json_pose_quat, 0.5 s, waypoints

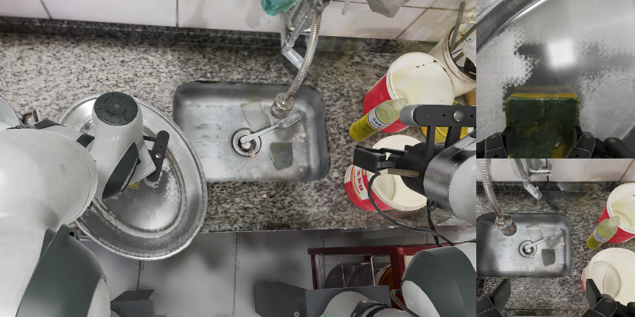R 344 -231 507, 46 0 -89, 0 -100 0, 89. L 392 257 149, -7 9 -99, -97 22 9, 65. Camera 181 123 1084, 24 -16 -96, -4 -99 16
{"right": {"position": [0.344, -0.231, 0.507], "rotation": [0.002, 0.972, -0.001, 0.235], "gripper": 0.089}, "left": {"position": [0.392, 0.257, 0.149], "rotation": [0.001, -0.623, 0.780, 0.060], "gripper": 0.065}}

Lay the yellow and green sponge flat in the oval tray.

{"left": {"position": [0.406, 0.251, 0.148], "rotation": [0.011, -0.628, 0.777, 0.049], "gripper": 0.024}}
